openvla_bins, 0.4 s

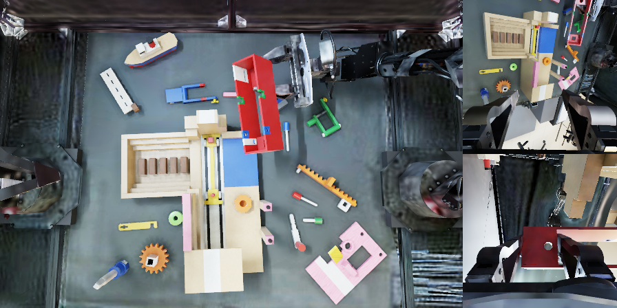R 63 -168 581, -98 12 -15, 13 99 -4, 46. L -226 33 308, 51 12 85, 85 -21 -48, 61. Camera 699, 0 -12 -99

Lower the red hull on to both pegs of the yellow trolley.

128 128 129 128 128 128 2 149 124 136 101 124 78 255
